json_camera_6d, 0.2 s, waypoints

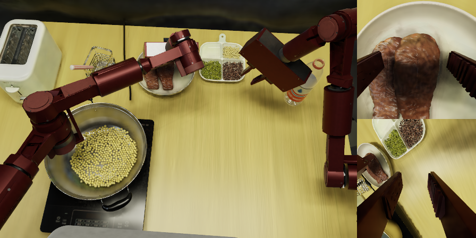R 206 -123 860, -31 18 93, 77 63 13, 31. L -45 -206 1033, -17 -1 99, 98 -4 17, 78. Camera 903, 0 -41 -91
{"right": {"position": [0.206, -0.123, 0.860], "rotation": [0.561, -0.757, 0.337, 0.767, 0.628, 0.133], "gripper": 0.031}, "left": {"position": [-0.045, -0.206, 1.033], "rotation": [-0.042, -0.999, -0.014, 0.985, -0.044, 0.168], "gripper": 0.078}}

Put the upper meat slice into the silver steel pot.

{"right": {"position": [0.206, -0.123, 0.860], "rotation": [0.561, -0.757, 0.337, 0.767, 0.628, 0.133], "gripper": 0.031}, "left": {"position": [-0.048, -0.206, 1.042], "rotation": [-0.042, -0.999, -0.009, 0.984, -0.043, 0.171], "gripper": 0.079}}
